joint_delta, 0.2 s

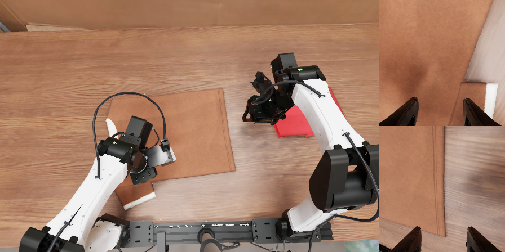R joints 5 103 81 -70 -23 1, 325 -156 127, -3 38 -92, 6 -92 -38, 36. L joints -20 73 44 -56 6 49, 189 164 80, 3 -12 -99, -93 -36 2, 40. Camera 35 36 906, 33 0 -94, -2 -100 0

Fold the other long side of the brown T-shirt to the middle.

R500500500500500500501 L405480438550520561501
